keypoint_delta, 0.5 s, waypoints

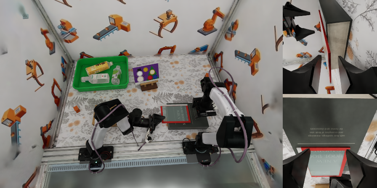R 310 859 398, 9 100 -3, 4 -3 -100, 69. L 109 901 368, 98 18 -6, -18 98 1, 33. Camera 950, -2 85 52, 100 2 0

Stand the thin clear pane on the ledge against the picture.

R501491504496497513493504503 L502499501499503500500494499
